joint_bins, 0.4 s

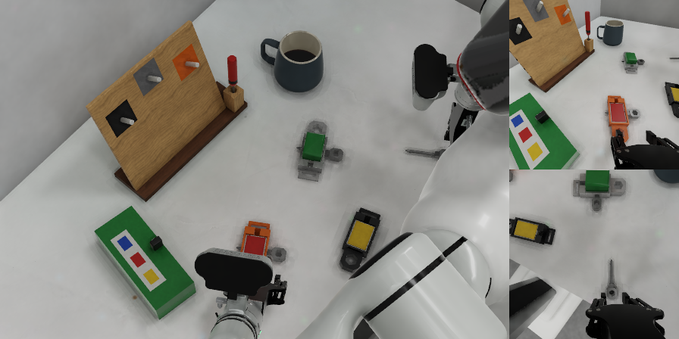R joints 36 72 10 119 39 -59 -123, 142 -238 45, 0 0 -100, 54 -84 -1, 32. L joints -16 -69 -17 -97 -79 1 217, 226 164 44, 31 -53 -79, -85 -53 2, 48. Camera -31 463 1079, 33 -37 -87, -75 -66 0

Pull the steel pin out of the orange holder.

128 128 128 128 128 128 128 138 99 125 198 163 176 42 55 193
